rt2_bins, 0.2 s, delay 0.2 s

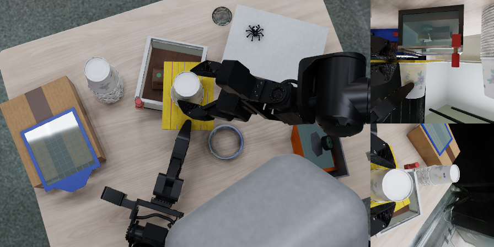R 393 -30 163, 49 59 -64, 77 -64 0, 62. L 324 -10 111, 82 -57 1, 0 1 100, 4. Camera 157 50 1233, 15 -5 -99, -31 -95 0

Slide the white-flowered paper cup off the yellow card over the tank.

0 135 126 128 128 128 128 96 128 128 128 128 128 128 255
